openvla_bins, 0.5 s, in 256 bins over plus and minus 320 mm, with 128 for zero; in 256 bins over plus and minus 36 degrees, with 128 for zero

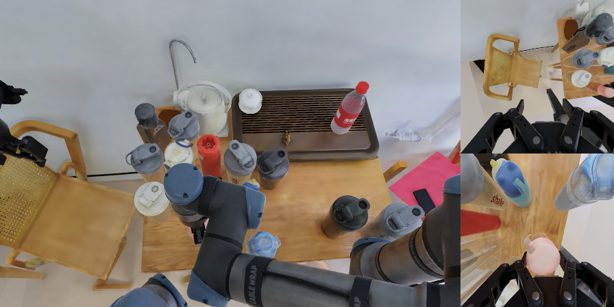R -87 193 866, 0 45 89, 24 86 -44, 70. L -458 20 709, -1 45 89, 100 6 -2, 87. Camera 997, 0 -45 -89

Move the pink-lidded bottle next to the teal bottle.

133 118 132 128 111 96 87 128 128 128 128 128 128 255
